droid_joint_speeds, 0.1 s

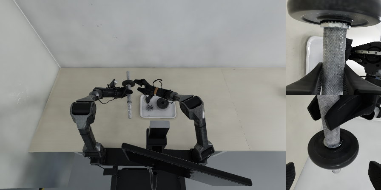R joints 27 127 -74 -50 -52 -66, 440 70 158, 44 89 -15, -4 19 98, 99. L joints -1 109 -58 -82 53 51, 392 125 140, 33 -79 -52, -1 -56 83, 24. Camera -160 38 1046, 51 0 -86, 0 -100 1

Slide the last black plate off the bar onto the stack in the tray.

[0.04, 0.07, -0.09, 0.02, 0.02, -0.04, 0.00, 0.00, 0.00, 0.00, 0.00, 0.00, 0.00, 1.00]
